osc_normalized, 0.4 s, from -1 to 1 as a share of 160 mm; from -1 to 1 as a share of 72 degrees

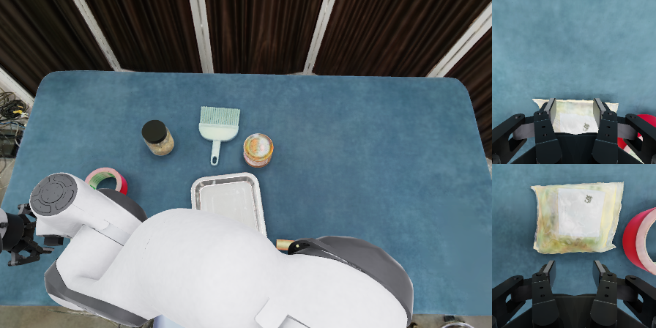R 329 337 72, -3 14 -99, 99 16 -1, 46. L 306 483 71, 3 -17 -99, 99 16 1, 46. Camera 230 -2 849, 36 2 -93, 7 -100 1

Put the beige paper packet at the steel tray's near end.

[-0.007, 0.007, -0.195, 0.000, -0.004, 0.007, -0.08, 0.018, -0.011, -0.188, -0.002, -0.002, -0.003, -0.08]
